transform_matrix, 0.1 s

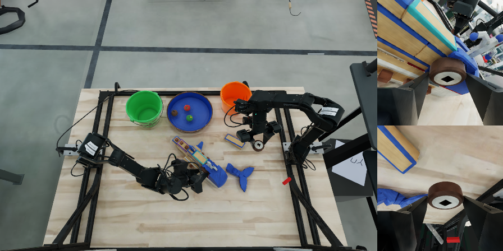R 54 -297 73, -49 -13 -86, 27 -96 0, 51. L -75 -36 81, 37 -86 -36, -50 -51 70, 51. Camera -297 9 1021, 43 1 -90, -1 -100 -2
right matrix: 0.832 0.268 -0.486 0.054 0.232 -0.964 -0.134 -0.297 -0.504 -0.001 -0.864 0.073; gripper: 0.051
left matrix: 0.784 -0.500 0.369 -0.075 0.078 -0.510 -0.857 -0.036 0.616 0.700 -0.361 0.081; gripper: 0.051

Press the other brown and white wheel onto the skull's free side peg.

right matrix: 0.832 0.270 -0.484 0.073 0.235 -0.963 -0.134 -0.291 -0.502 -0.002 -0.865 0.107; gripper: 0.036
left gripper: 0.036
